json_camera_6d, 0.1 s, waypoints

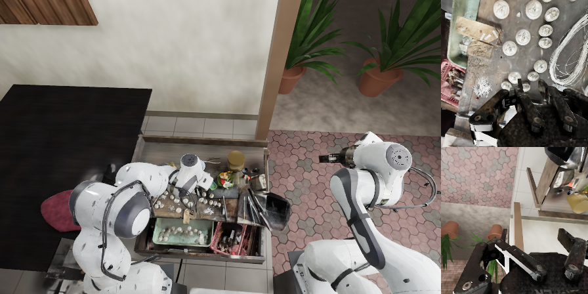R 444 43 950, -3 5 100, -100 8 -4, 88. L -116 238 1265, 3 54 84, -28 -80 52, 35. Camera 1240, -2 -54 -84
{"right": {"position": [0.444, 0.043, 0.950], "rotation": [0.077, 0.996, -0.050, -0.996, 0.075, -0.039], "gripper": 0.088}, "left": {"position": [-0.116, 0.238, 1.265], "rotation": [-0.959, 0.253, -0.129, -0.282, -0.805, 0.523], "gripper": 0.035}}

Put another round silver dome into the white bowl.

{"right": {"position": [0.444, 0.043, 0.950], "rotation": [0.077, 0.996, -0.050, -0.996, 0.075, -0.039], "gripper": 0.088}, "left": {"position": [-0.112, 0.252, 1.259], "rotation": [-0.960, 0.251, -0.127, -0.280, -0.806, 0.521], "gripper": 0.035}}
